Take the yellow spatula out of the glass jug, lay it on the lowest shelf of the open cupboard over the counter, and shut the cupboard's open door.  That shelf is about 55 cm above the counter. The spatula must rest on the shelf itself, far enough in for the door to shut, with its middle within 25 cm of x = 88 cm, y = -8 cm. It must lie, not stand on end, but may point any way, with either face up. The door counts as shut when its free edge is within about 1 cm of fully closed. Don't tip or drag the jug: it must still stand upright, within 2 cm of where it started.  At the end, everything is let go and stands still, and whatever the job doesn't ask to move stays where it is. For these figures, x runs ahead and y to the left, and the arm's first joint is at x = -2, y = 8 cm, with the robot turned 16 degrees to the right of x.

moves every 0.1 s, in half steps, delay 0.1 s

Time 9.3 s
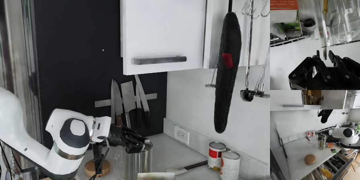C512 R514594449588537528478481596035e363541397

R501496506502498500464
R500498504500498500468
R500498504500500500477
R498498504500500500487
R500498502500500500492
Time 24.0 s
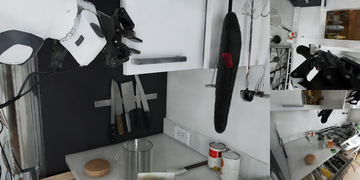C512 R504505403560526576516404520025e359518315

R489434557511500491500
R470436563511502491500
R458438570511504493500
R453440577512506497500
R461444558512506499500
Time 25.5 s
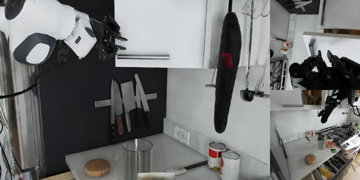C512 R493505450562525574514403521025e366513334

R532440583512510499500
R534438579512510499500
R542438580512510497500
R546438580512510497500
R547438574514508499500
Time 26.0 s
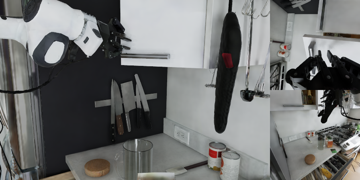C512 R496505464565525572514403521025e372511345

R553438575514508499500
R557436575514506499500
R552434561514506499500
R556434561516504499500
R556438557514504499500
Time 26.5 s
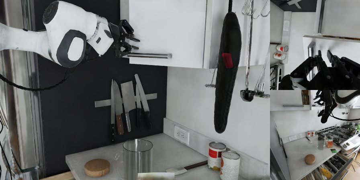C512 R505505480567526569515403521025e385512356

R546436544514504499500
R532434525516502500500
R524434516516502500500
R519440514512502499500
R517448512510504499500
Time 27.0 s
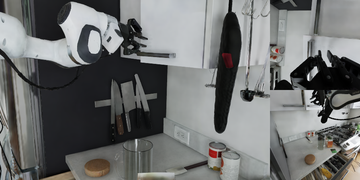C512 R511503486568524570514403519025e395513359

R528452515510506499500
R525460514508506499500
R524470516504506500500
R530482523502506500500
R535484527500506500500
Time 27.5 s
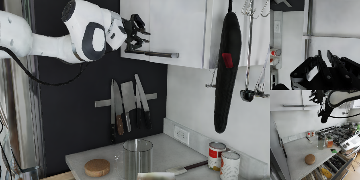C512 R514499488568521571515402515025e398514362

R539486529500506498500
R537488527498506498500
R534490525498506498500
R532490523498506500500
R530490521
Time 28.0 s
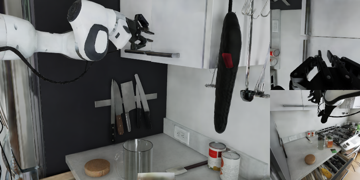C512 R518499492569521570515402515025e399516368

R530490521
R530490521
R526490520
R522492516
R517492512
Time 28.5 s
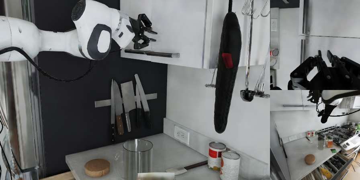C512 R521498493569521569515402515025e400518372

R513494511
R511494511
R511494511
R511494509
R509494507
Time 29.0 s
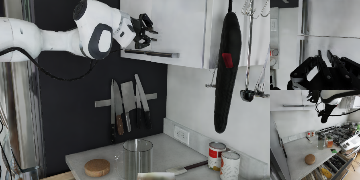C512 R522498494570522568515402515025e401519374

R504496504
hold
hold
hold
R470466481502500500540
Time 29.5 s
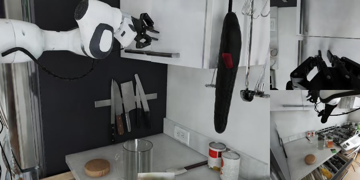C512 R523497495570521568515402515025e400520375

R442434463502500500540
R415408450500500502540
R406408442503498506540
R433450448503498510540
R471500465501498514532
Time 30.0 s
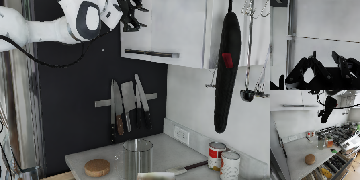C512 R511478490572517567509401515059e396517369

R498538482499498514524
R506548495499498510515
R504544502501500508506
R502538502501500508500
R504532502503500506500
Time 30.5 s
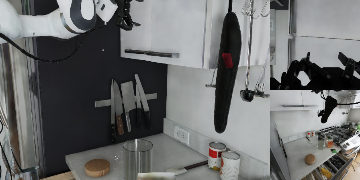C512 R508477487571519568512402515088e396514362

R504524500
R504514498
R502504498
hold
R498496500
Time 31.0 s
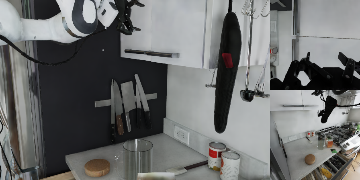C512 R509481486570521568515402514088e397513361

R498496502
hold
hold
hold
hold
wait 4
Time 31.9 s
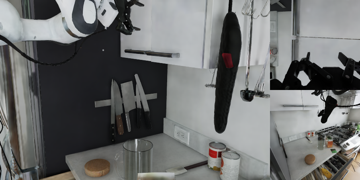C512 R508481487570520569515402514088e397513360

hold
R502498498
hold
hold
hold
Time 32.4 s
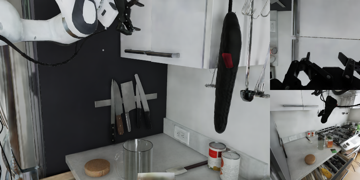C512 R509481487570520568514402514088e397513361

hold
hold
hold
hold
hold
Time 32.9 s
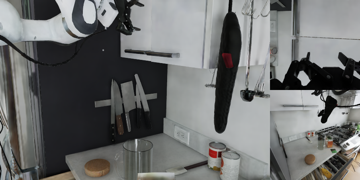C512 R509481487570520568514402514088e397513361

done
